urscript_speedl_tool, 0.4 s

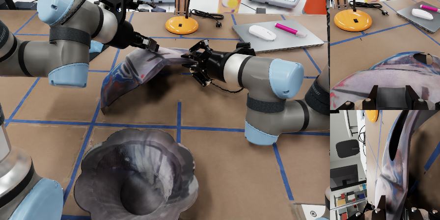R 61 394 572, -61 34 71, 13 93 -34, 22. L -46 372 614, 57 62 54, 77 -16 -62, 39. Camera 481, -1 73 68, 100 1 0

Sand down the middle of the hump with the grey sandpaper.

speedl(in_tool([0.000, 0.000, 0.000, 0.00, 0.00, 0.00]), a=5) # right
rq_move(254) # right
speedl(in_tool([0.003, -0.033, 0.007, -0.03, -0.01, -0.04]), a=5) # left
rq_move(255) # left
